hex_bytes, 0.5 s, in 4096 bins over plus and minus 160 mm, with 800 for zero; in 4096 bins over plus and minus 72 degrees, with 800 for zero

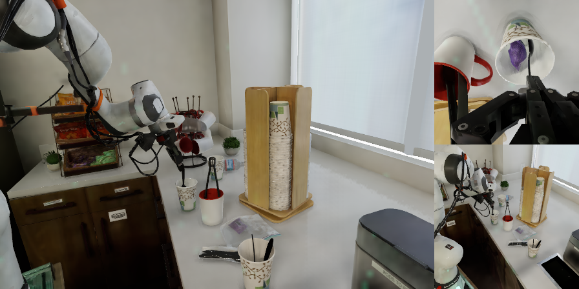R -162 348 911, 27 95 12, -45 1 89, 2. Camera 527, -2 28 96, 100 6 0

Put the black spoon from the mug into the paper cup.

82D80588A800800800FFF
